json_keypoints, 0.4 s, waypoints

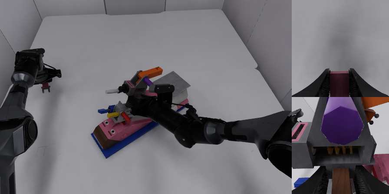R 426 36 178, 75 62 -22, 47 -74 -48, 30. L 621 403 92, 47 22 -85, 24 -96 -12, 21. Camera 7 37 688, 63 -5 -77, -8 -100 0
{"right": {"points": [335.6, -38.5, 204.2, 414.0, 54.6, 189.9, 437.4, 17.8, 165.7]}, "left": {"points": [564.4, 376.3, 194.1, 626.1, 382.9, 89.3, 616.2, 422.6, 94.1]}}

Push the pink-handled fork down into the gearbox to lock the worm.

{"right": {"points": [335.6, -38.6, 204.2, 421.1, 43.5, 182.7, 430.5, 28.8, 173.0]}, "left": {"points": [565.8, 306.8, 274.4, 669.2, 323.8, 215.1, 665.9, 343.3, 218.2]}}
